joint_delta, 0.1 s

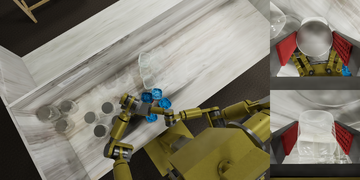R joints -89 113 -154 69 -35 -42 33, 470 156 26, 57 56 -60, -70 72 1, 54. L joints -132 -98 147 -79 -32 108 -98, 474 159 96, 0 0 -100, 58 -81 0, 55. Camera 333 186 1257, 18 -12 -98, -57 -82 0

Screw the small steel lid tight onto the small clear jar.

R501500498500506494497486 L504502499507503490503487
